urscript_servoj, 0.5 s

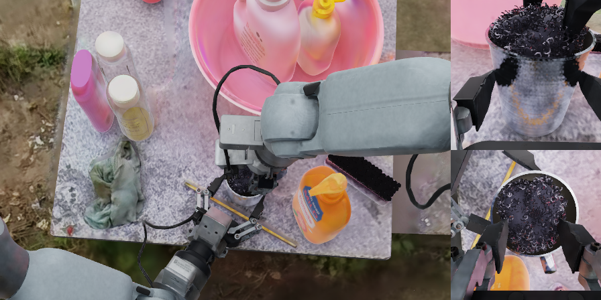R joints 66 74 -118 110 99 -28 -11, 386 -48 98, 3 16 -99, 99 -17 0, 43. L joints 169 61 -66 -112 -51 -39 -66, 384 -41 56, 75 -62 -24, -64 -77 0, 75. Camera 117 35 1191, 28 -4 -96, -14 -99 0
servoj([1.1503, 1.3000, -2.0529, 1.9240, 1.7199, -0.4941, -0.1979]) # right
rq_move(136) # right
servoj([2.9472, 1.0679, -1.1513, -1.9520, -0.8855, -0.6799, -1.1477]) # left
rq_move(49) # left

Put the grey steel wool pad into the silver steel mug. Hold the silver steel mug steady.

servoj([1.1186, 1.3246, -2.0665, 1.9086, 1.7286, -0.4681, -0.1723]) # right
rq_move(250) # right
rq_move(163) # left
